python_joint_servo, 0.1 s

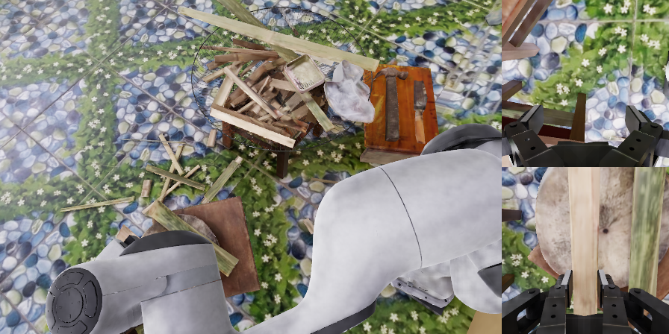R joints 21 19 28 -90 -13 102 7, 461 151 339, 0 -10 -99, -1 -99 10, 25. L joints -1 -41 -1 -154 1 111 44, 322 274 317, -2 2 -100, -100 2 2, 85. Camera 321 63 987, 24 -30 -92, -80 -60 -2
right.servo_j([0.368, 0.328, 0.481, -1.571, -0.223, 1.780, 0.119])
right.gripper.move(0.025)
left.servo_j([-0.019, -0.717, -0.011, -2.684, 0.013, 1.944, 0.768])
left.gripper.move(0.085)

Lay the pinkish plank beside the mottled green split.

right.servo_j([0.332, 0.344, 0.534, -1.573, -0.247, 1.786, 0.127])
right.gripper.move(0.000)
